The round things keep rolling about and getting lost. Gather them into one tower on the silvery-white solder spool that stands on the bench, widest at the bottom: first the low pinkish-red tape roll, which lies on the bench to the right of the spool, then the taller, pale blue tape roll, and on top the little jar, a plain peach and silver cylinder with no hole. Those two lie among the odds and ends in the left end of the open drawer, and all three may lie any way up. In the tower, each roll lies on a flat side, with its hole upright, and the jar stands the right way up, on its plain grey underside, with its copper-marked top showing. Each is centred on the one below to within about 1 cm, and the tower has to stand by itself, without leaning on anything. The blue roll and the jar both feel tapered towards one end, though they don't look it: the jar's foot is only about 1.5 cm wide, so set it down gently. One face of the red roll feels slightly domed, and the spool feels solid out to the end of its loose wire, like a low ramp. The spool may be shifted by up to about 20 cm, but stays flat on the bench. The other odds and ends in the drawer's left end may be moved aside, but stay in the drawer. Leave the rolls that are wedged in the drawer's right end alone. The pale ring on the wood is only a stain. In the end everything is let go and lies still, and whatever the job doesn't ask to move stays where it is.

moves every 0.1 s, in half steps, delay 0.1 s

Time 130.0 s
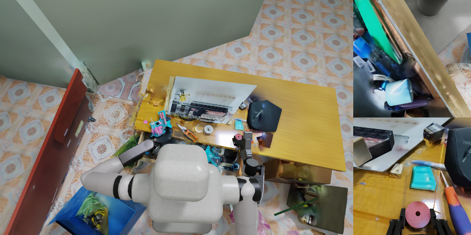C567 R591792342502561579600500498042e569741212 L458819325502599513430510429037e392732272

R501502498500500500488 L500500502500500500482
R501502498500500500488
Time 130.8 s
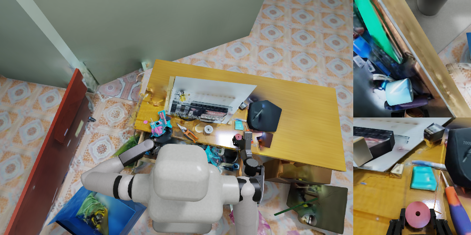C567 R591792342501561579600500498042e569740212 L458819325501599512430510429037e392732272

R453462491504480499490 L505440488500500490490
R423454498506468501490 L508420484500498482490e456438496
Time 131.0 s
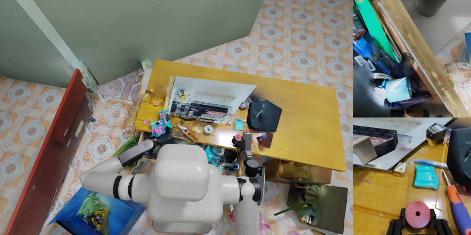C567 R589789340498561579600500502042e570738210 L458815324502599512430510429037e390730271

R399446514506456509490 L512396481497494464490e436398483
R388438531508450515490 L520380479494492448490
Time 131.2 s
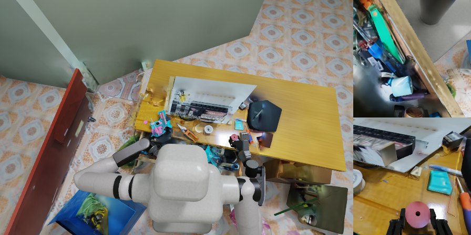C567 R580785340487560579599502515042e573736209 L460806322513599510433516428037e385723270

R385446551506450509490 L514382490493486444490
R381460560505450505490 L513394495491480445490
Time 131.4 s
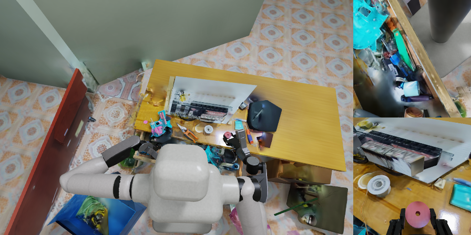C567 R569780343471558576595506532042e580737213 L464794320533594508441527424037e379710267

R386484554503454497490 L513416509487474448490
R398506545501460487490 L514432517484472450490
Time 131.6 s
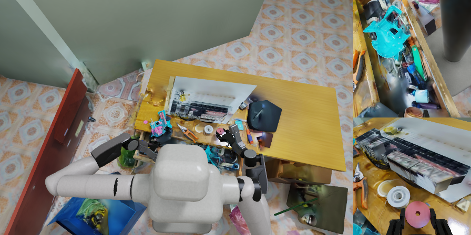C567 R557778348458557570588507547042e587740221 L466783320552585507454536419037e375697265

R423518529501470485490 L515450536482468451490
R449520519502480489490 L515460546482464451490
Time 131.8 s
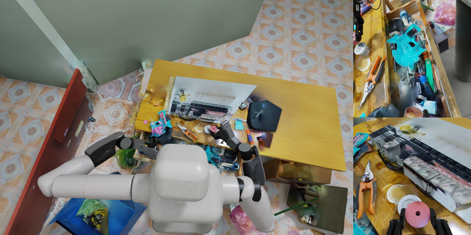C567 R548780352452559564582503558042e592742229 L469776322567574509470537412037e375690264

R475520508501490494490 L516472558480460451490
R489514505 L518482559480460453490
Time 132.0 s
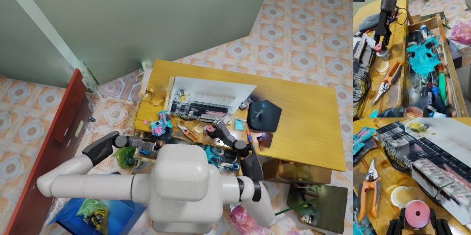C567 R544782353450561562578501562042e594743233 L471771328578561514489535407037e375691264

R495504505 L518484568480458453490
R497500503 L516484568478458452490
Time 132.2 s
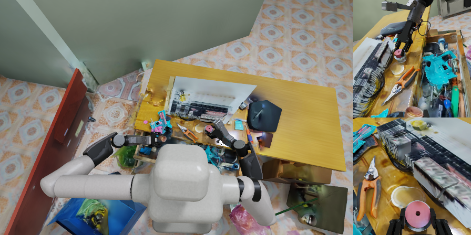C567 R543784353450561561578500563042e594743234 L473769335585549522509529405037e375696264

R498500500500500500514 L513482569476458452490
R498500500500500500514 L510480567476460452490
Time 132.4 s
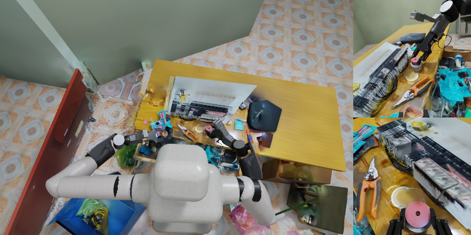C567 R543784353450561561578500563043e594743234 L474766342588536532527518405037e376702264

R498498500500500500511 L507476556477466458490
L505474546479472464490
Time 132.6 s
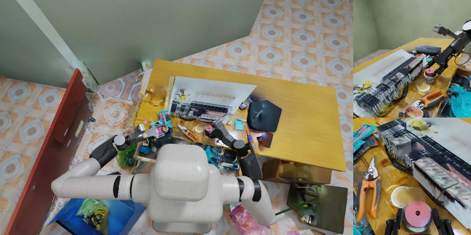C567 R543784353450562561578500563054e594743234 L475764349588524542542504409037e378708263

R499496502 L504478532486482475490e512530489
L501484522489488482490e510524489
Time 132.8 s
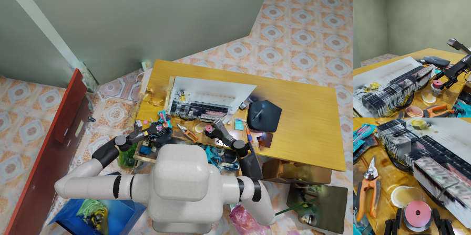C567 R543784353450562561578500563055e594743234 L475761353586517548550492413037e379711263

R508488490 L500492510494492491490
R515478478502498500500
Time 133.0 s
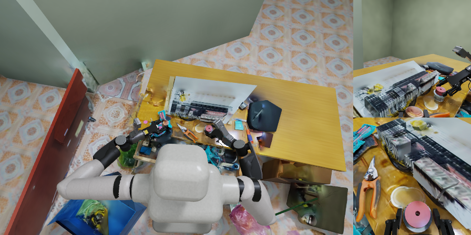C567 R543783353450561561578500563055e594743234 L475760355585514551552487416037e380713262

R519474475499482488500
R515476476497468478500
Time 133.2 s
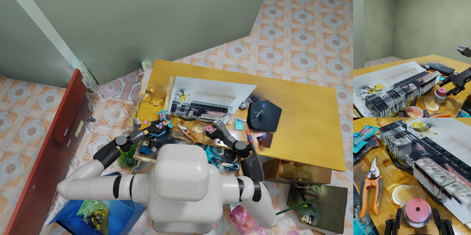C567 R545781351449562560576499565055e596741233 L475760355585514551553486416037e380714261

R497472480499454471500
R478474479498446467500
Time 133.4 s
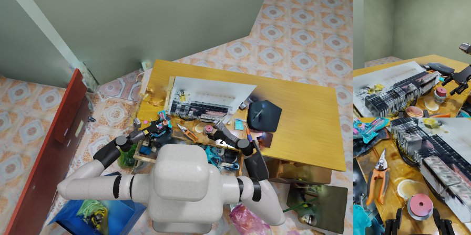C567 R545779348447567552566495575055e603737237 L476760355585514551553486416037e380714261

R443478469500440467500
R416480461503436468500
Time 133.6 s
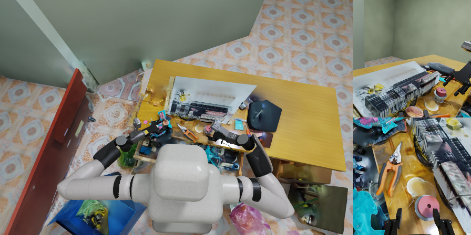C567 R541777345446574540549489586055e610732245 L476760355585514551553486416037e380714261

R390488453502440473500
R380492457505446476500
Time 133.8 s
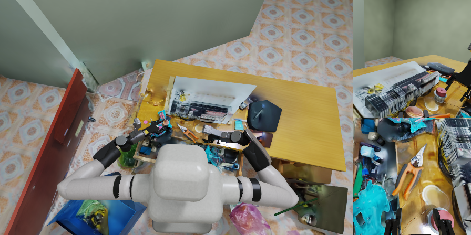C567 R532777339447580528528485595055e614730256 L476760355585514551553486416037e380714261

R368498458508450484495
R364504459509452486495
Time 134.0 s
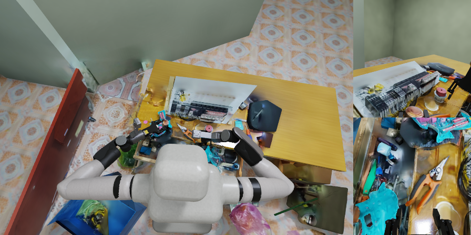C567 R521778335450584519509483598054e612732267 L476760355585514551553486416037e380714261

R365516454509456486495
R368524458511458487500
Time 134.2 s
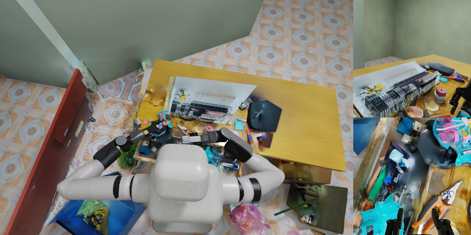C567 R508779330452587514492480598051e606736278 L476760355585514551553486416037e380714261

R374540456511460485500
R379552457512460481500e400506605
